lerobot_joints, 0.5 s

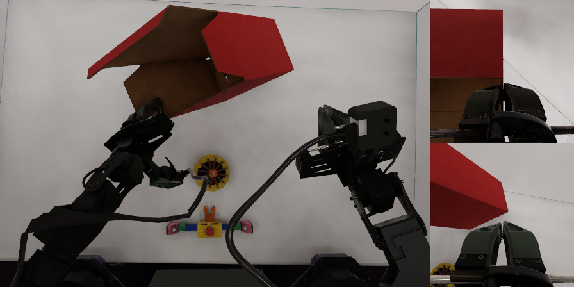R joints 17 -25 34 -11 31 13, 377 -192 341, 76 16 -63, 20 -98 -1, 0. L joints -28 -5 37 56 10 66, 417 101 242, 75 -26 -60, -24 75 -62, 3. Camera 298 -4 854, 7 -1 -100, -1 -100 1
{"right_j1.pos": 17.2, "right_j2.pos": -25.1, "right_j3.pos": 33.6, "right_j4.pos": -11.4, "right_j5.pos": 30.7, "right_j6.pos": 13.0, "right_grip.pos": 0, "left_j1.pos": -27.6, "left_j2.pos": -5.3, "left_j3.pos": 36.7, "left_j4.pos": 55.8, "left_j5.pos": 9.7, "left_j6.pos": 66.3, "left_grip.pos": 4}

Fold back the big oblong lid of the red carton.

{"right_j1.pos": 17.1, "right_j2.pos": -23.2, "right_j3.pos": 32.4, "right_j4.pos": -11.9, "right_j5.pos": 31.1, "right_j6.pos": 13.0, "right_grip.pos": 0, "left_j1.pos": -32.3, "left_j2.pos": -5.8, "left_j3.pos": 28.8, "left_j4.pos": 40.0, "left_j5.pos": 28.3, "left_j6.pos": 97.5, "left_grip.pos": 0}
